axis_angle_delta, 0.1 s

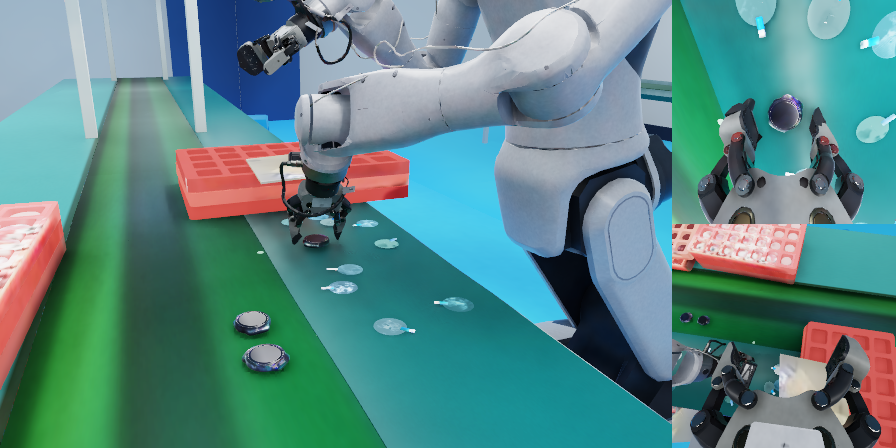R 458 -248 300, 82 12 -56, 16 -99 2, 121. L 379 -108 20, -2 -44 -90, -99 16 -5, 68. Camera 654 769 366, -32 -89 -33, -94 33 0

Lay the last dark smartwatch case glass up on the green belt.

right position: 0.0 0.0 0.0; rotation: -0.95 0.21 0.25 0.1
left position: -0.1 -0.3 -0.6; rotation: -0.18 0.15 -0.97 0.9; gripper: 6.4
